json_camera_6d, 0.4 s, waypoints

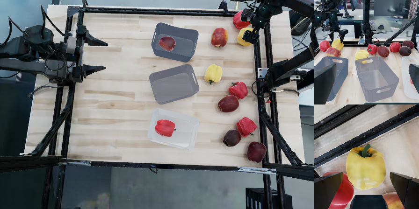R 425 -326 976, 1 23 97, -48 86 -20, 80. L -183 -165 731, 99 6 15, -3 98 -21, 80. Camera 959, 0 -21 -98
{"right": {"position": [0.425, -0.326, 0.976], "rotation": [0.879, 0.463, -0.115, -0.477, 0.857, -0.195], "gripper": 0.080}, "left": {"position": [-0.183, -0.165, 0.731], "rotation": [0.162, -0.203, -0.966, -0.025, 0.977, -0.210], "gripper": 0.080}}

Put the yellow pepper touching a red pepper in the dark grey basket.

{"right": {"position": [0.426, -0.318, 1.010], "rotation": [0.879, 0.463, -0.116, -0.478, 0.857, -0.195], "gripper": 0.080}, "left": {"position": [-0.183, -0.165, 0.731], "rotation": [0.161, -0.204, -0.966, -0.025, 0.977, -0.210], "gripper": 0.080}}
